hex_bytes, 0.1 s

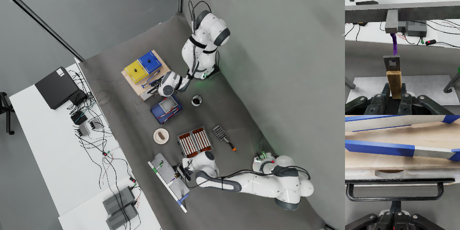R -104 1321 443, -20 93 32, 80 -4 60, 0. L 36 1255 -242, -56 68 -46, -63 1 78, 18. Camera 1479, 0 99 17, 100 0 0

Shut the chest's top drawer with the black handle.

813802808800800800FFD800800800800800800FF6
